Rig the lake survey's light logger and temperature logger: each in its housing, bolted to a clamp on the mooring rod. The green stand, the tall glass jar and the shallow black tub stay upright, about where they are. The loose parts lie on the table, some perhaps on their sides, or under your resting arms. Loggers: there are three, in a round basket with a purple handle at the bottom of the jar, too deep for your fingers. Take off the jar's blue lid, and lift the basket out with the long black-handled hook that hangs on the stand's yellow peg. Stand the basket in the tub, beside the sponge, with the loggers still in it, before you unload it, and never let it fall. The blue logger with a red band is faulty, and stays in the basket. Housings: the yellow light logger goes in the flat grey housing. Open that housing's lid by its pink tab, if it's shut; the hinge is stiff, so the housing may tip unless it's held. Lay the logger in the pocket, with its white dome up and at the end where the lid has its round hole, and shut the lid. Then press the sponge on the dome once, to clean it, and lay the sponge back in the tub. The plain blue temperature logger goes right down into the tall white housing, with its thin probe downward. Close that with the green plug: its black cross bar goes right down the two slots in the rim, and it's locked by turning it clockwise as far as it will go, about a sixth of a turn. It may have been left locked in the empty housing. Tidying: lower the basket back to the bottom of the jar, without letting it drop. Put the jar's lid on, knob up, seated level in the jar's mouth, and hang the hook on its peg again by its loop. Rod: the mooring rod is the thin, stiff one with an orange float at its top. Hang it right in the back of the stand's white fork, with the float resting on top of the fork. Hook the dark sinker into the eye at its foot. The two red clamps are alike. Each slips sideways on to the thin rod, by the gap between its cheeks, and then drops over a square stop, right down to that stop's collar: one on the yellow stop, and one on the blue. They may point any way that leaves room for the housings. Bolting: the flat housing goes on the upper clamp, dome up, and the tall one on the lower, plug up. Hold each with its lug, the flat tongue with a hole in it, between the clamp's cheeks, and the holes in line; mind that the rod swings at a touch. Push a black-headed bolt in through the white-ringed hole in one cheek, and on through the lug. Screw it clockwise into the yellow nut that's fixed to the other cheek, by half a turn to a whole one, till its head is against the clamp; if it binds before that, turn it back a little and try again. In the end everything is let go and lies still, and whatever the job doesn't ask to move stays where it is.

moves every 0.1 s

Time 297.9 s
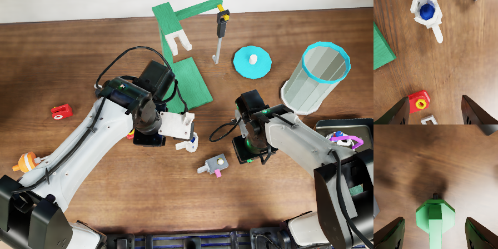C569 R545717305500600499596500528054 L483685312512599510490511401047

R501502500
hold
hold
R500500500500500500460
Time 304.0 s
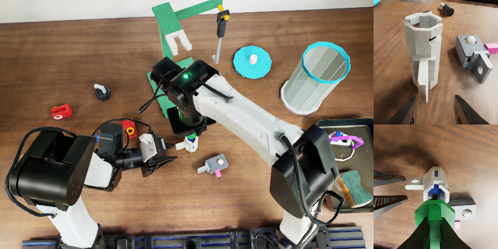C569 R504691315499600499596501528010 L491713308590536524527497404034

L509499511503499501500
L508499511
L510499512504499500500
L512499512504498500500
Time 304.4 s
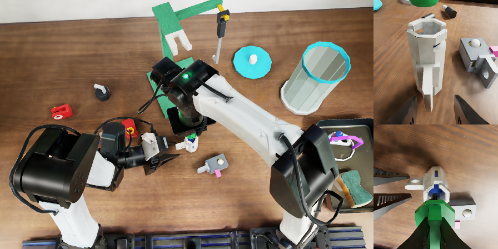C569 R503691315499600499596501529010 L493713310590535525527500404034

L512502511502498500500
L510501510
L507500510
L506499509
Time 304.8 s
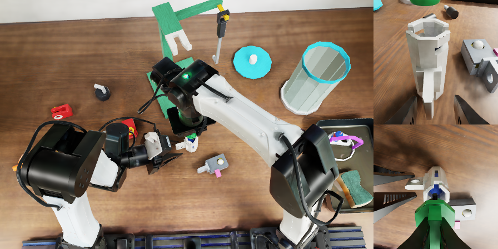C569 R503691315499600499596501529010 L494714310590535526528499404034

L505498508
L505499507
L505499507
L504499506
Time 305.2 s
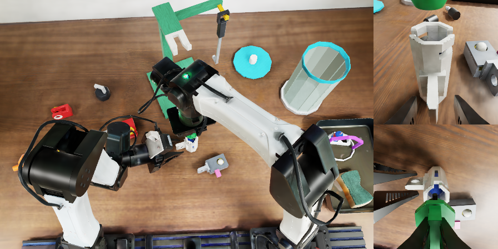C569 R503691315499600499596501529010 L495713312590535527529500404034

L502500504
L501500502
hold
hold
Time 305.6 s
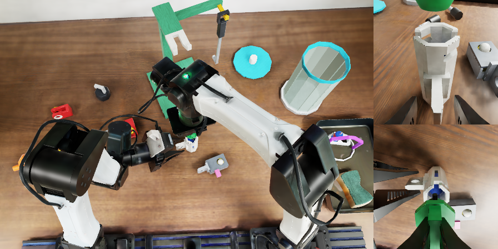C569 R503691315499600499596501529010 L495714312589535527529500404034

L501499500501500500466
L501499500501500500466
L500500499500500500488
L500500499500500500492
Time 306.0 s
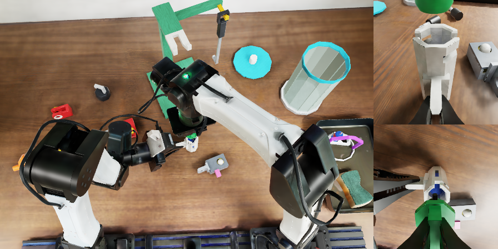C569 R503691315499600499596501529010 L495713313589535528529501404009

L500500499500500500492
L500500499500500500492
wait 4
R501503499
R502507498499500499492
R502506497
R501505499
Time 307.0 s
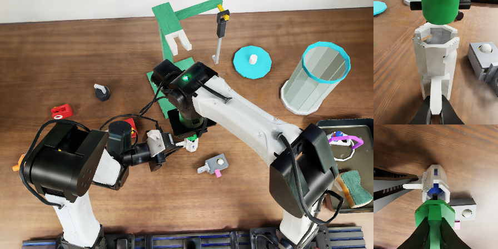C569 R504693314500600498596500529010 L495713313589535528530502404009

R500506500
R500506500
R499506501
R498507502500500501492
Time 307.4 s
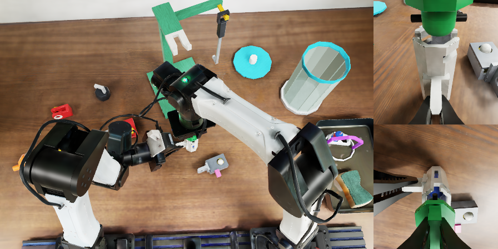C569 R504695314500600499596500529010 L495713313589535528530501404009

R498507502
R500504500
hold
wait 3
R501502500
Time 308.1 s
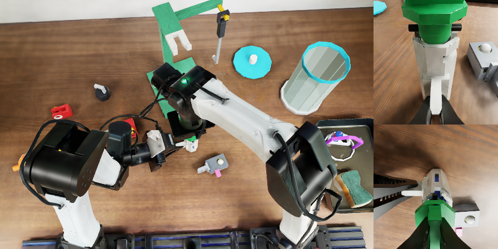C569 R503696315500600499596500529010 L495713313589535528530501404009

R501503499
R501503499
R500503500
R500502501
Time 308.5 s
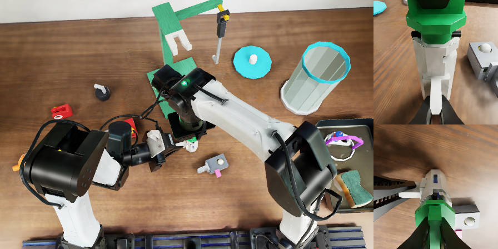C569 R504698314501600499596500529010 L495713313589535528529501404009

R500502501
hold
hold
hold
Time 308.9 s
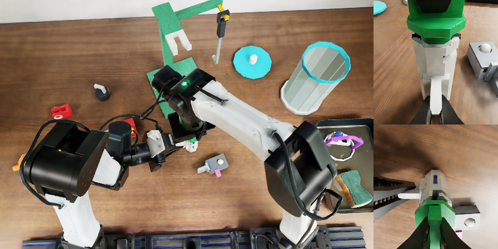C569 R504698314500600499596500529010 L495713313589535528530501404009

hold
R500502501500501500492
R500505500
R499507500
R499507500499502500492
R499505500
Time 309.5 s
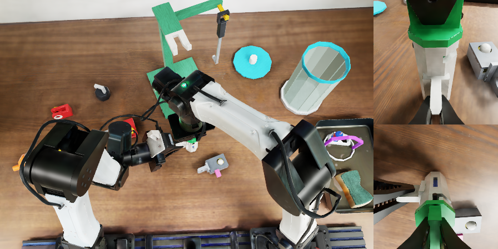C569 R504700315501600499596500528010 L495713313589535528530501404009

R499502500
hold
hold
R500500500500504500492
R499499500500507500492
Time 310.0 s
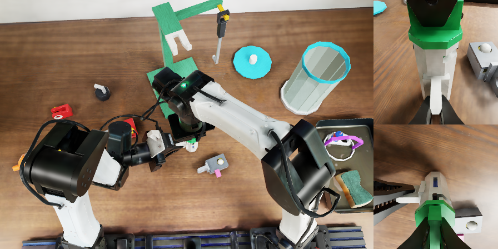C569 R504700315501600499596500527010 L495713313589535528530501404009

R499499500500523500492
R499500500499539500492
R499500500500550500492
R499499500500556500492
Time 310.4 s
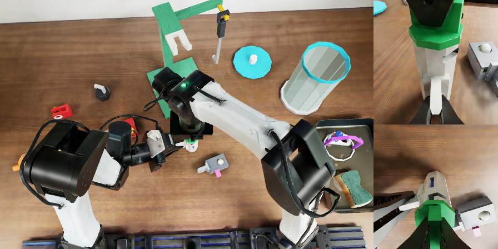C569 R503700314500600499600500492010 L495713313589535528530501404009

R499500500500559501492
R499499500500560501492
R499499500499561501492
R499500500499561501492
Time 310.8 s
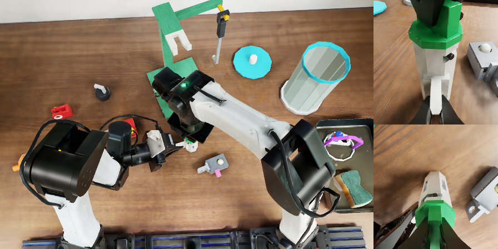C569 R503700315500600499579500439010 L495713313589535528530501404009

R499499501499552500492
R500499502499542499492
R499499503500529500492
R497499505501523500492 L499500504
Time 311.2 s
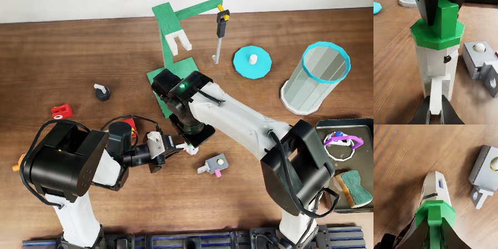C569 R503700313501600497561498421010 L496713311590535526527501404009

R497499506501520501492 L499500505
R497499507501519501492 L499500505
R497499507501518501492 L499500505
R497499507501518501492 L499500505
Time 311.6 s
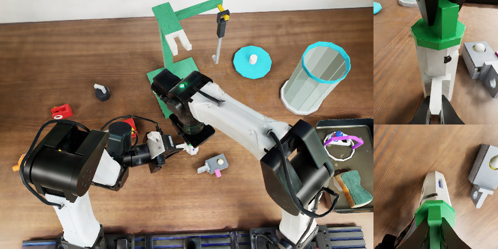C569 R503700313501600497560497420010 L496713311590535526527501404009

R497499507502518501492 L499500504
R497499507502518501492 L499500504
R497499507501517501492 L499500504
R497499507501517501492 L499500503
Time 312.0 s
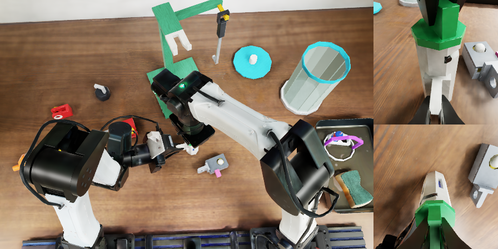C569 R503700313501600497559497420010 L496713311590535526527501404009

R497499507501517501492 L499500503
R497499507502516501492 L499500503
R497499507502516501492 L499500503
R497499507502516501492 L499500503
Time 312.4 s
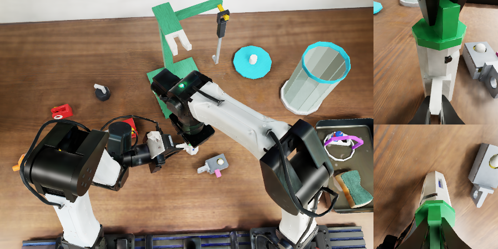C569 R503700313501600497559497419010 L496713311590535526528500404010

R497499506501516501492 L499500503
R497499506501515501492 L500500502
R497499506502515501492 L500500502
R497499506502515501492
